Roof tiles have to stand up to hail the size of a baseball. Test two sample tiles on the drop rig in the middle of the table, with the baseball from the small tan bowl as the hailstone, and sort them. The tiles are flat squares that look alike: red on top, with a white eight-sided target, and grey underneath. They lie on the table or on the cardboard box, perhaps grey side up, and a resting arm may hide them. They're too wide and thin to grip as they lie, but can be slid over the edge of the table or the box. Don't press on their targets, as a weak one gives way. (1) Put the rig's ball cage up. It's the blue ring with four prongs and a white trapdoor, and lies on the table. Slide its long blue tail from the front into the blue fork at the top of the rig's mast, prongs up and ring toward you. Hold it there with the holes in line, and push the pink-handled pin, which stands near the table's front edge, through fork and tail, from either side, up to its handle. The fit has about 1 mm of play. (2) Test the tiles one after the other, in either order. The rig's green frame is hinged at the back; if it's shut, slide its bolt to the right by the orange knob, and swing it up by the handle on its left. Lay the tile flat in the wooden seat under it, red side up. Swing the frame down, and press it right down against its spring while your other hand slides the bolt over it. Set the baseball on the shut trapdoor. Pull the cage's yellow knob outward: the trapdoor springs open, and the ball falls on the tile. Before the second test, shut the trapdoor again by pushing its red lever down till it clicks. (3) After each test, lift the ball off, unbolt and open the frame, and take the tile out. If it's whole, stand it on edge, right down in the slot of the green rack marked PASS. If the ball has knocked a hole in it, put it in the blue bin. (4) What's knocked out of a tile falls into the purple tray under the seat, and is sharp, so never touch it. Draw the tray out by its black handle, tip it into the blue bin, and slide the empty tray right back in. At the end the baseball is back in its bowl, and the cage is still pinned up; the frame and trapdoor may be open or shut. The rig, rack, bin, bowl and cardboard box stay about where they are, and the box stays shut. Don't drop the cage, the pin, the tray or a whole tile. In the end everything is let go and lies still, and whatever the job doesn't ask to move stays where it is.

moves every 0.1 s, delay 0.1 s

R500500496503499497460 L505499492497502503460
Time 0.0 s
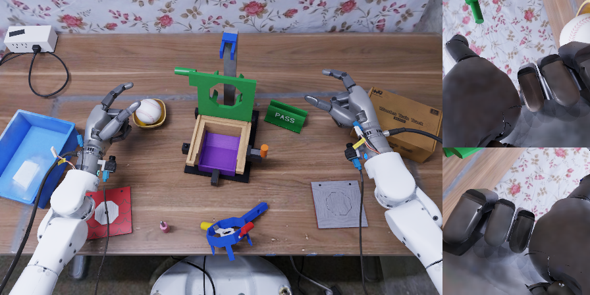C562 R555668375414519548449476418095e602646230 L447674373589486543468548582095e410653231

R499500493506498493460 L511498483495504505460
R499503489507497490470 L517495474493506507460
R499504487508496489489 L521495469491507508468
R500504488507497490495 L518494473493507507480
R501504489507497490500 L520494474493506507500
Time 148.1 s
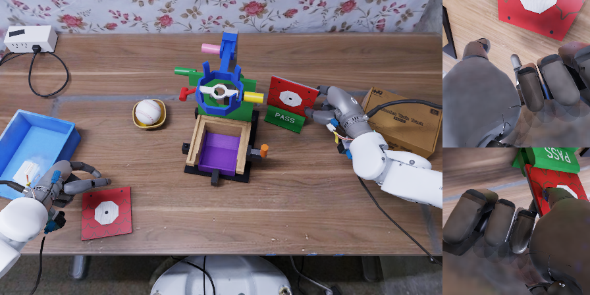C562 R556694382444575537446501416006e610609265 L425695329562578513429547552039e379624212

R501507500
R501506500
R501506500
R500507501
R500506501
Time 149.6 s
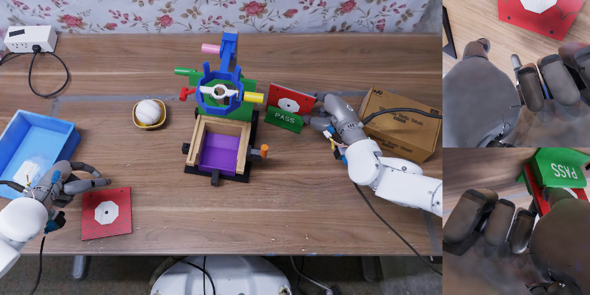C562 R556701382444575537446501416006e607613267 L425695329562578513429547552039e380625212

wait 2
R500500500500500501521 L500512500
R500500500500500501521 L500523500
R507496497500500500514 L501528498
R514492493 L500524499
R522481489500500501500 L500513500
R523474486 L499504501
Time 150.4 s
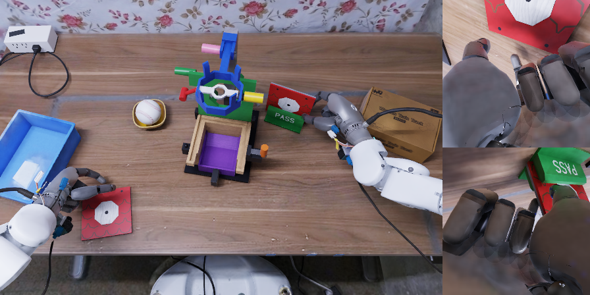C562 R559699380443574536446500416022e610612265 L426705328562578513429547552039e381628212

R518478490501500501500 L499499502
R504485482502497505500 L499498502
R493491470503495509500
R492496463502495509500
R490499463501495508500
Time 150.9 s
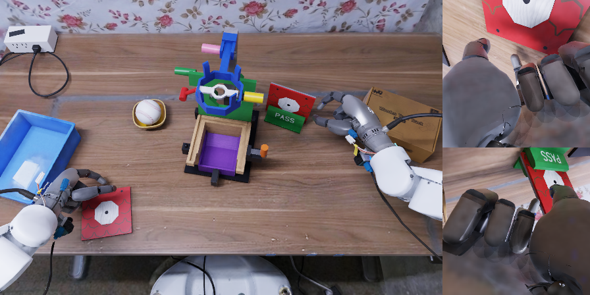C562 R561689371435567536451499413022e617607256 L426706328562578513429548552039e381628212

R485497466501495508500
R482497467501495508500
R490500478500498505500
R489500479500498505500
R485496474502496507500
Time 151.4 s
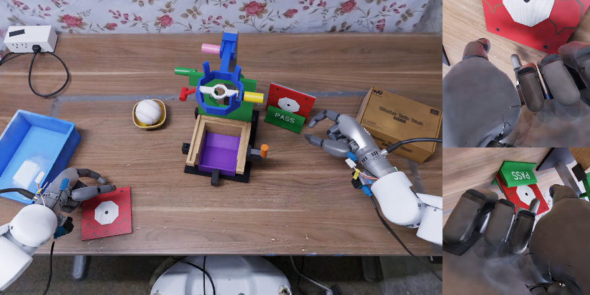C562 R554687357425558533457496410022e620607250 L425705329562578513429547552040e381628212

R481497470502495507500
R490501479500498504500e501498499
R492500483500498504500e500497501
R491497485500498504500
R490497486501498504500
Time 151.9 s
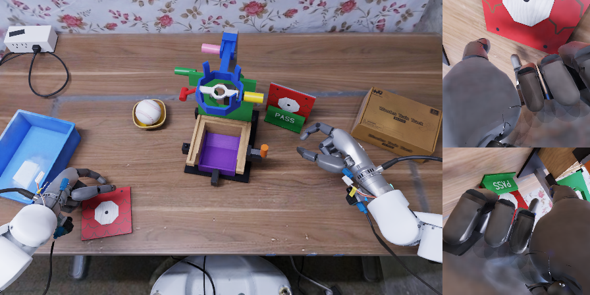C562 R547685347418549530463495407022e621607249 L425705329562578513429547552040e381628212

R492498487500498503500
R494500489500498502500
R495500491
R497501492500499502500
R497500492
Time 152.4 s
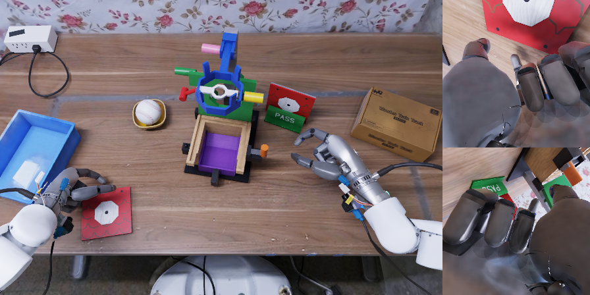C562 R543683343415545528466494406022e621608248 L425705329562578513429547552040e381628212

R498501492500499502500
R497500493
R499502495
R499502497
R500502498
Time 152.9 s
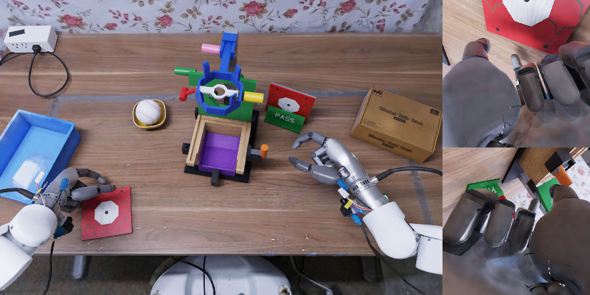C562 R541683340414543527467494406022e621608248 L425705329562578513429547552040e381628212

R501502499
R501502499
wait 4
L500503500
L500506500
L499508500
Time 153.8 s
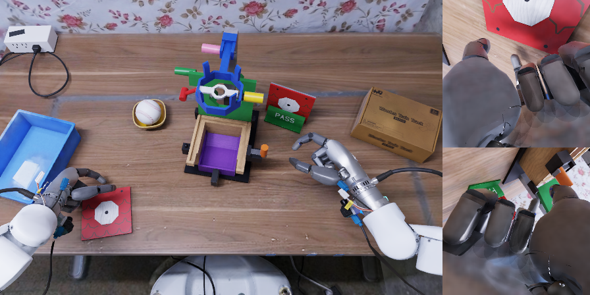C562 R541683340414543527467494406022e621608248 L425706329562578513429547553040e381628212

L500509499
L500509499
L500507499
L500507499
L500508500
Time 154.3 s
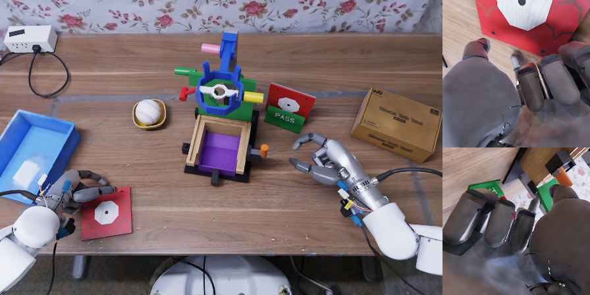C562 R541683340414543527467494406022e621608248 L425709329562578513429547553040e382629213

L500509499
L500510499
L500507499
L501504499
L500500500
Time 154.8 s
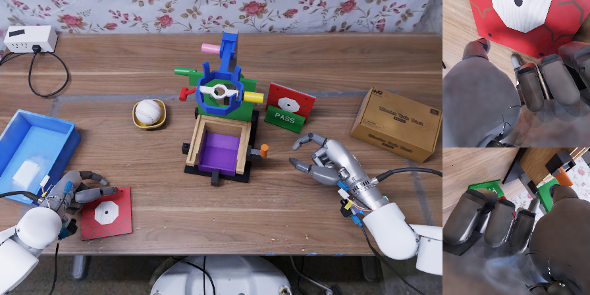C562 R541683340414543527467494406022e621608248 L425711329562578514429547553040e383630213

hold
hold
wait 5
L500499500
L501499493
L503499486
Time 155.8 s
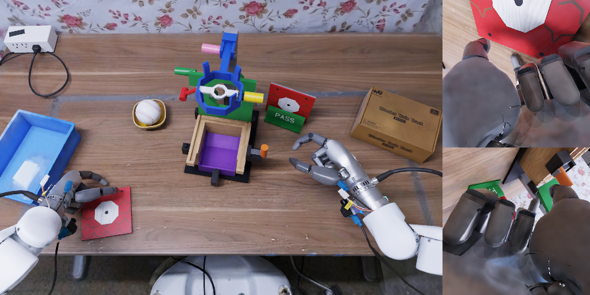C562 R541683340414543527467494406022e621608248 L425711329562578513429547552040e383630212

L504500479
L504500477
L504501476
L504502475
L504502474
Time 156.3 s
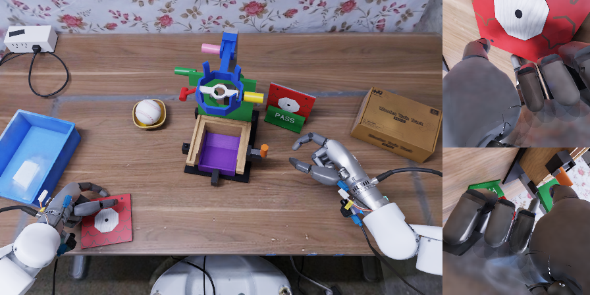C562 R541683340414543527467494406022e621608248 L427710320561578514429547553040e381627206

L504502474
L505502474
L505502474
L503488484
L501475494500499499500
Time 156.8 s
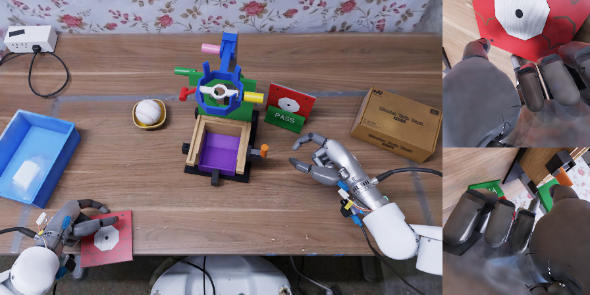C562 R541683340414543527467494406022e621608248 L428710309562578513429547552040e381624197

L499473494504493495500
L500482485506488490500
L503494471504486487500
L503495468504486487500
L504496465503486486500
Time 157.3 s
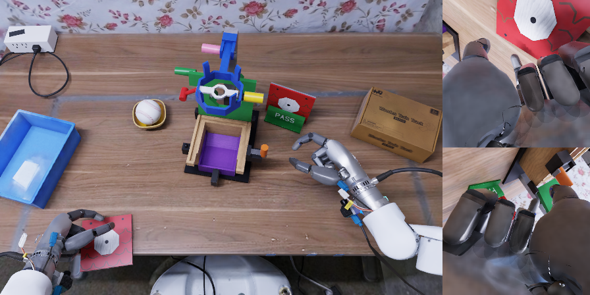C562 R541683340414543527467494406022e621608248 L429701302569567528429554545040e385623182

L504498464501486486500
L503499465499486486500
L503498467498486486500
L501499469498486486500
L499500471498486486500
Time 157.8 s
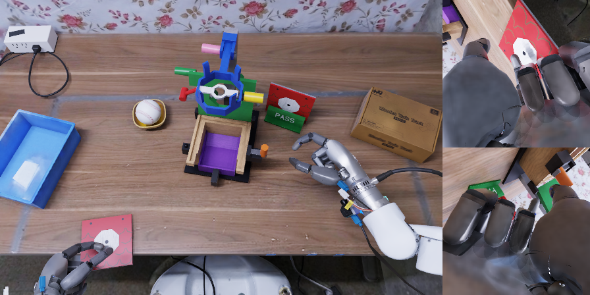C562 R541683340414543527467494406022e621608248 L432700286574549546436571528040e397621160

L497502474498486486500
L497502477498486487500
L495505480498486487500
L495507481497486486500
L494511485497486486500
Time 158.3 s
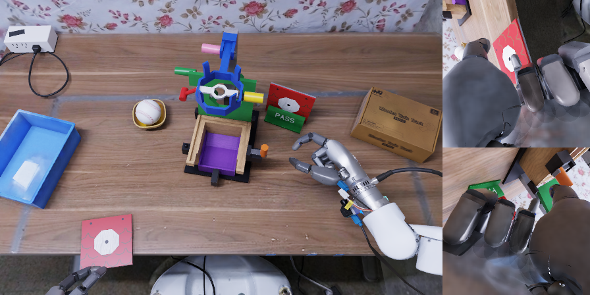C562 R541683340414543527467494406022e621608248 L431700275572532562451586512040e409617148

L493512488497486486500
L493515492497487486500
L493515496497487486500
L494516501497487486500
L496517503496487486500
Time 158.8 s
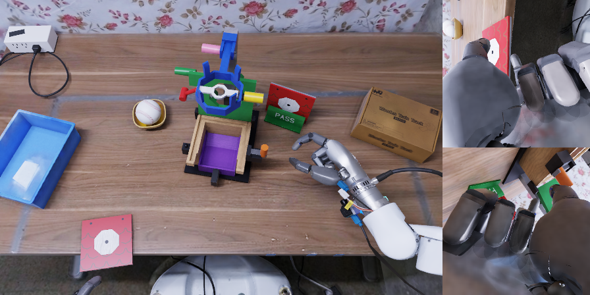C562 R541683340414543527467494406022e621608248 L429707271562519576474596498040e418620144

L497516506496489488500
L498513508497491490500
L498510508497492491500
L498506504498495495500
L498504504499497497500
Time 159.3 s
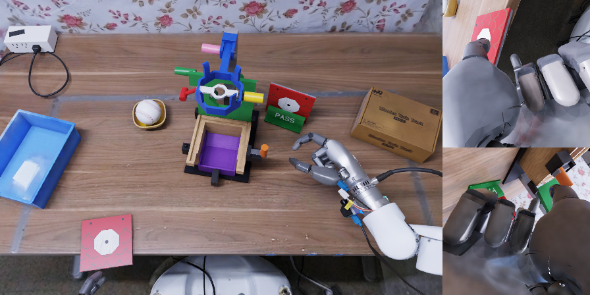C562 R541683340414543527467494406022e621608248 L429713273552512585494599490040e423627147

L498505504498496496500
L499506505497495495500
L499505506498495495500
L499505506498495495500
L498504503498497497500
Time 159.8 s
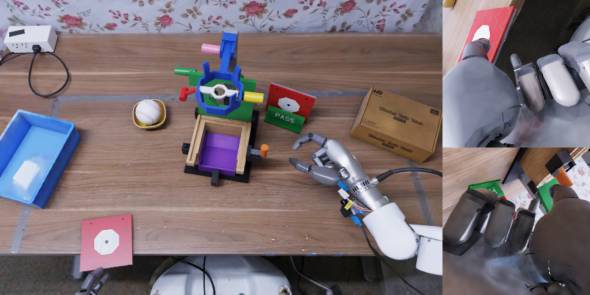C562 R541683340414543527467494406022e621608248 L429715276547511588503599486040e425631149

L498502501
L497501500
L498501499
L498501499
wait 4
L503500506500500500485
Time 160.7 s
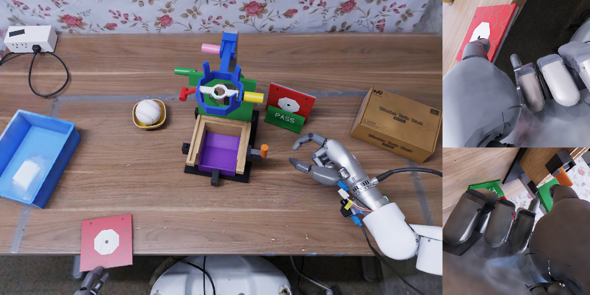C562 R541683340414543527467494406022e621608248 L428715276545511588505599485040e425632150

L505500512500501500485
L508499514501502499494
L506499510
L505500507
L505500507
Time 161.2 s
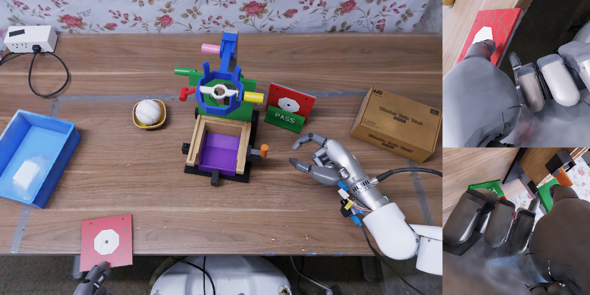C562 R541683340414543527467494406022e621608248 L430715280546511588505599485026e425635153

L505500508
L505500508
L506500508
L505499506
L504499503
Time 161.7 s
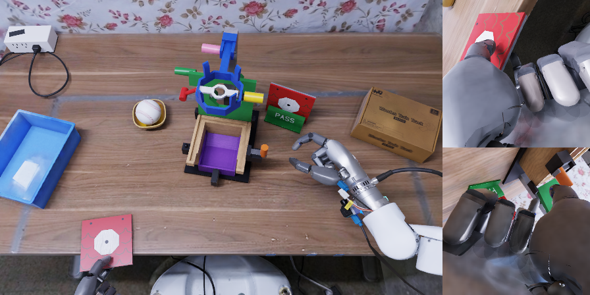C562 R541683340414543527467494406022e621608248 L431716284546511588505599485026e425637155

L502500501
L502500501
hold
hold
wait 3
L500500500500500500474
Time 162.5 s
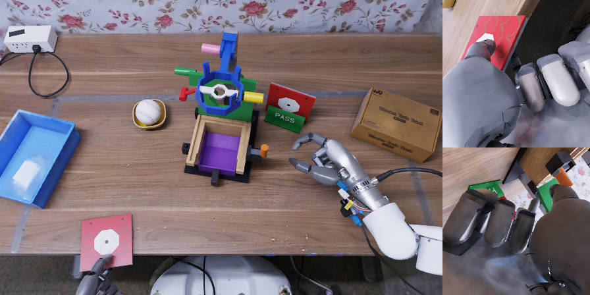C562 R541683340414543527467494406022e621608248 L432715284547511588505599485026e425638155

L500500500500500500474
hold
hold
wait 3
L500494500
L500488500
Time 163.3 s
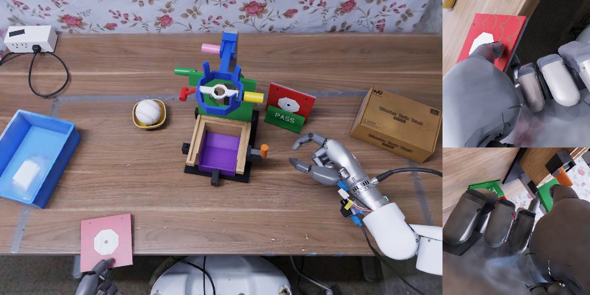C562 R541683340414543527467494406022e621608248 L432715284547511588506599485005e425638155

L502476503500503500498
L503468507501506501498
L507466517501512501498
L512469524501516500498
L515469533502518501498
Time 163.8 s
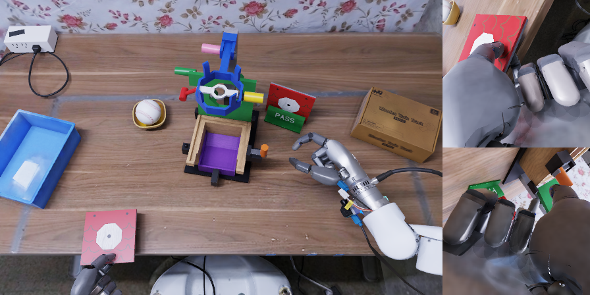C562 R541683340414543527467494406022e621608248 L436705287557511581505598483005e418637159

L516471536502519501498
L517473537502519501498
L516473538502518501498
L519473538501518501498e453491565
L521472538501519501498e452481571
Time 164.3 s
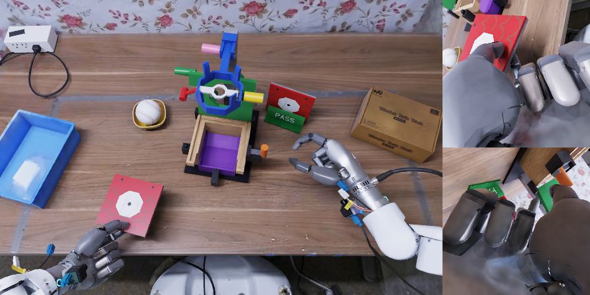C562 R541683340414543527467494406022e621608248 L446692302580510559501598483005e399641182

L521472537500519502498
L523470536499519502498
L513480525500511501498e480478549
L503491513501503501498e489485519
hold
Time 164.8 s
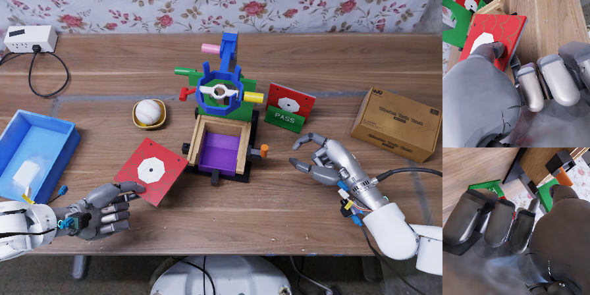C562 R541683340414543527467494406022e621608248 L455680317593511536495598483005e384632212

hold
hold
hold
L502498501e500500501
L506497503501500499498e500501504
L514495506501501498498e501501508
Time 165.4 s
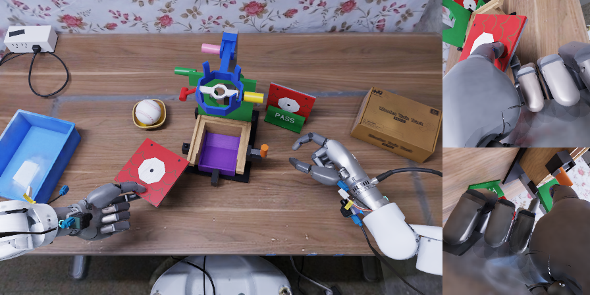C562 R541683340414543527467494406022e621608248 L456680317592511536495598482005e383631213

L521492509501502497498e501502514
L528489511501502496498e502502518
L532487513501502495498e502501521
L537486513501502495498e503500524
L540485513501503495498e503499527
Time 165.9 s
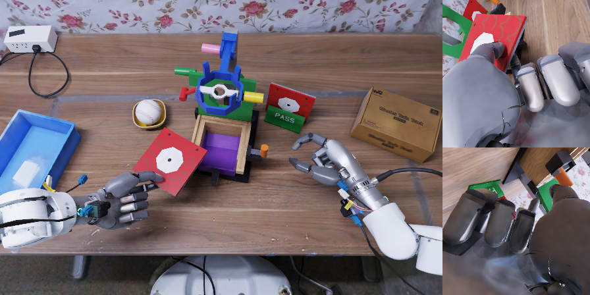C562 R541683340414543527467494406022e621608248 L468675322594505534501599484005e384631220

L543484511501503495498e503497529
L543484510501503496498e503494531
L543485508500503496498e503492533
L541487507499503497498e504489534
L538489506498503498498e504487534
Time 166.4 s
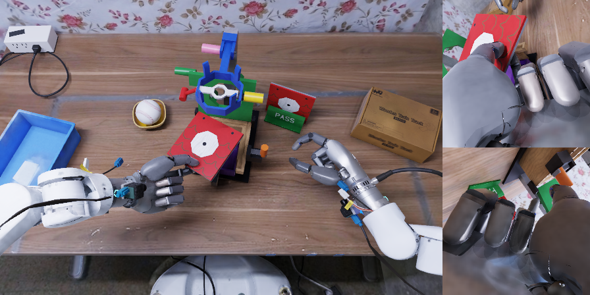C562 R541683340414543527467494406022e621608248 L488668327595497531508598484005e385629234

L534492504e503484533
L528495503498501501498e502480532
L523499502497500503498e502478530
L517502502497499504498e502476528
L510505502497498505498e501474525
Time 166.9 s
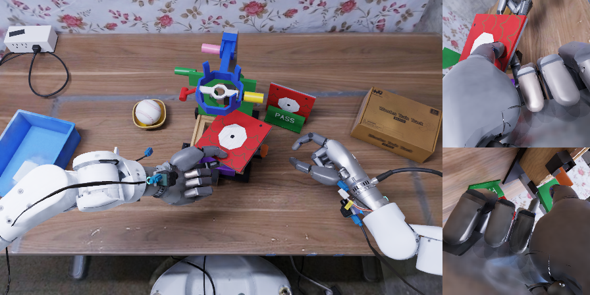C562 R541683340414543527467494406022e621608248 L502665330595499531508598480005e387620249

L503508502497498506498e500473522
L496510504497497506498e500472519
L490512505497495507498e499471516
L485512506497494508498e499472514
L481511505497494508498e499473511
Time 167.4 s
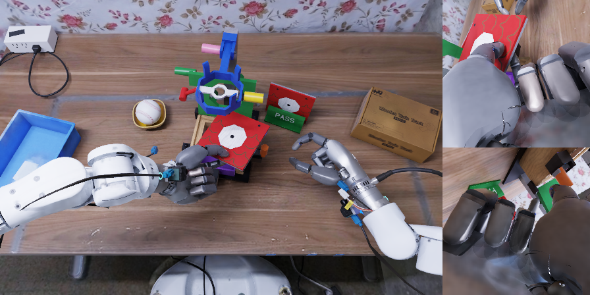C562 R541683340414543527467494406022e621608248 L501669332592509537501597474005e387608259

L477511506498493507498e498474508
L474510507498493507498e498475505
L474509506498494507498e498478504
L475507506499494506498e498480502
L477506505500494505498e498483501
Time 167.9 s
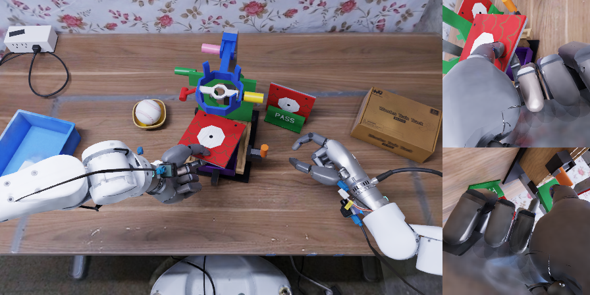C562 R541683340414543527467494406022e621608248 L490674335585521547493595470005e386596262

L481504503500495504498e499487500
L486503502499497503498e499491500
L492501502e500494500
L496500502e500497500
L498500501
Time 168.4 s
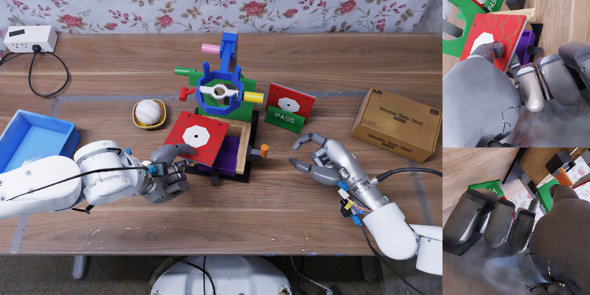C562 R541683340414543527467494406022e621608248 L483676336581526552490594468005e386591263

hold
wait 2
L510507500501497500498
L520515500501493500498
L531521495500492500498
L532520493500493500498e531509530
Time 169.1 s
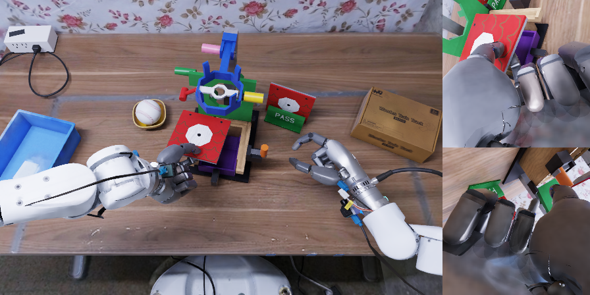C562 R541683340414543527467494406022e621608248 L487679338577525558492595469005e389593266

L528516494500494500498e531503528
L521512496500495501498
L512508499500496501498
L506508503503498500498
L503507508505500499498e510497507
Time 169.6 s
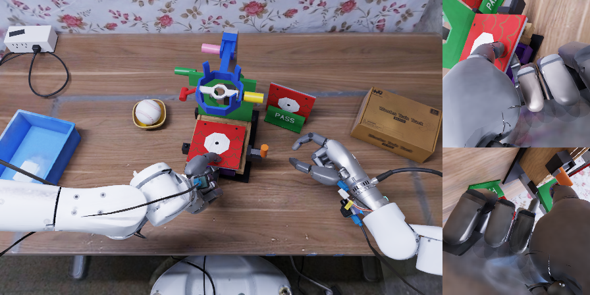C562 R541683340414543527467494406022e621608248 L497685336571525565494595470005e401597277

L502509507504500499498e510495508
L500507507503500501498
L500505507503500500498
L501504506504500499498
L500506505504499500498
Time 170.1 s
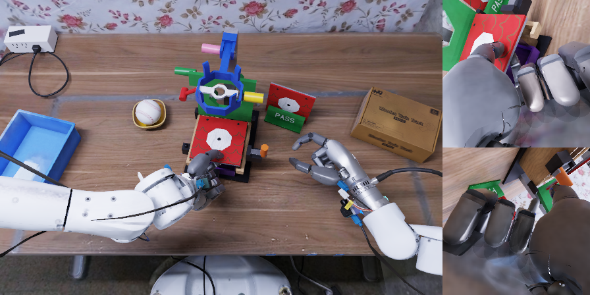C562 R541683340414543527467494406022e621608248 L498687340572519567496597477005e404597279

L501507504e507501504
L501504502e505498503
hold
hold
hold
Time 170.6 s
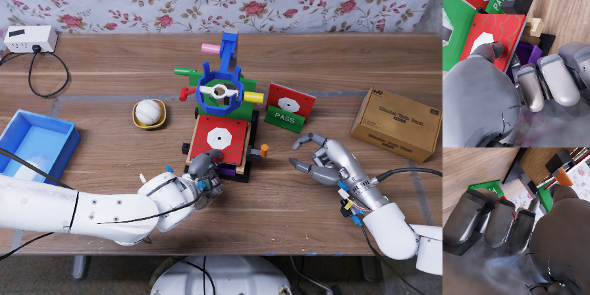C562 R541683340414543527467494406022e621608248 L498689341571518568496598479005e406598280

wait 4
L500502501
L500504501501500501498
L501506501
L501508499500501502498
L500506499
L500503499
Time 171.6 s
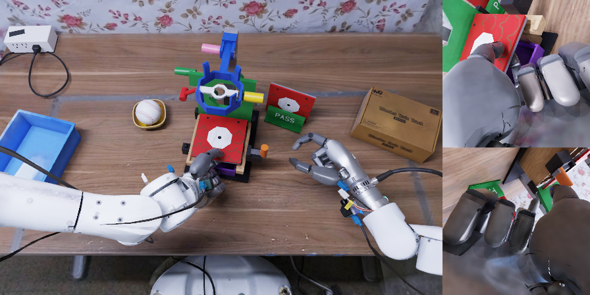C562 R541683340414543527467494406022e621608248 L498690342571518568494598480005e407599280

L500504499
L500506498
L500507498
L500508499
L500507500e504500502
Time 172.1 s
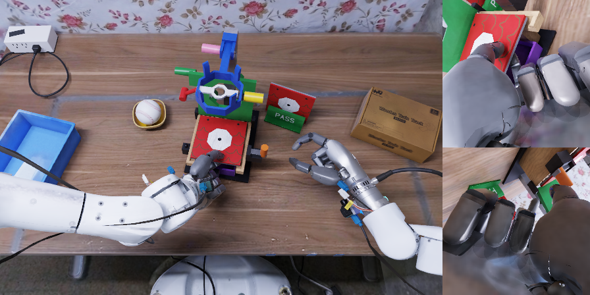C562 R541683340414543527467494406022e621608248 L498693342571518568494598480005e408600281

L500507499e504500502
L500500500
L500500500
hold
hold
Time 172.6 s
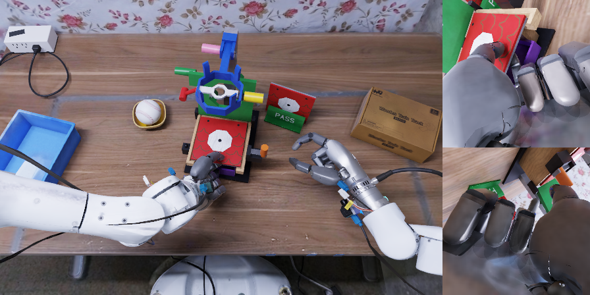C562 R541683340414543527467494406022e620608248 L499694342571518567494598480005e409600281

hold
R485500502500500500486 L500500500500500500514
R470500505500500500486 L500499500500500500514
R468497504500499501495 L500498500500500500509
R475495504 L499498494
R481498505 L498499487
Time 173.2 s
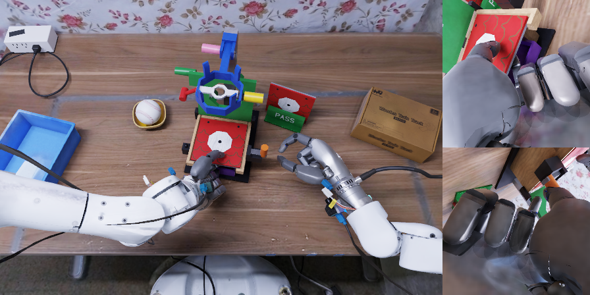C562 R533684341414544527467493406008e619610251 L499694342571518568494598480014e409599281

R486498503 L496500476495500501500
R494497502 L494501469490500502500
R500498502 L495494477493506505500
R500498502 L496489486498511508500
R500499501 L493485496503514510500
